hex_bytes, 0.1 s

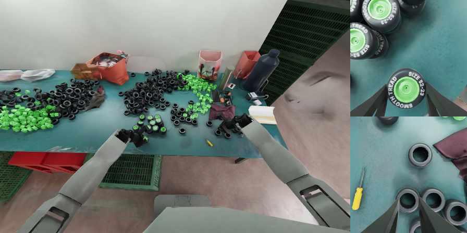R 322 784 421, -33 90 29, 67 1 74, 27. L -217 818 345, 36 89 28, 60 1 -80, 50. Base. Head 0 56. Camera 867, 0 83 55, 100 0 0

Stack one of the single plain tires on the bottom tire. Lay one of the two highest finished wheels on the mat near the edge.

9298188BC7F58168213F37D8818830800800800E9C800800800800800
